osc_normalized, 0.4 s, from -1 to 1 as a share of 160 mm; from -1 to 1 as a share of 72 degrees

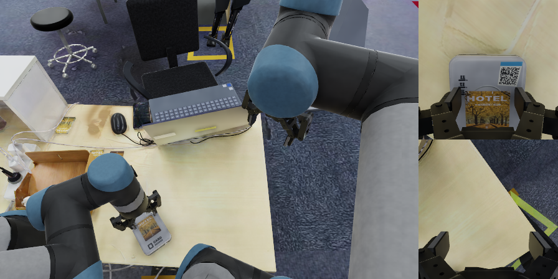R 336 -253 314, 1 0 -100, -65 -76 0, 85. L 232 80 44, 0 0 -100, 59 -81 0, 56. Camera 2 -115 742, 59 0 -81, -1 -100 -1

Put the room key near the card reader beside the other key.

[0.000, 0.000, 0.000, 0.000, 0.000, 0.000, -1.00, -0.099, -0.068, 0.000, 0.000, 0.000, 0.000, -0.31]
